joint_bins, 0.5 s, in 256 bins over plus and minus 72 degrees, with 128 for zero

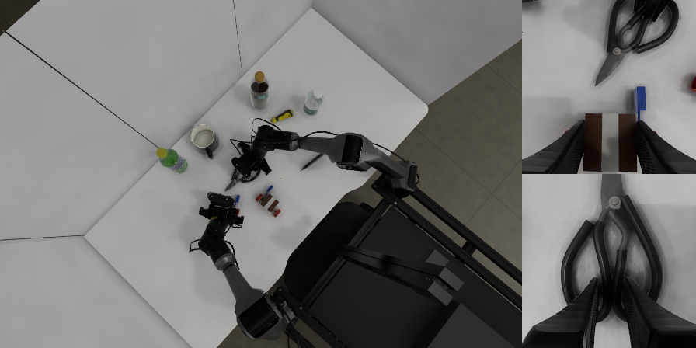R joints 32 135 -115 17 64 -63, 413 13 14, 0 33 -94, 100 -4 -1, 20. L joints -11 101 -63 -31 40 72, 374 173 49, 26 -39 -88, -86 -52 -2, 44. Camera 245 132 1233, 10 -10 -99, -73 -69 0

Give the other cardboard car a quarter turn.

127 125 132 128 128 127 40 133 148 97 130 156 158 101
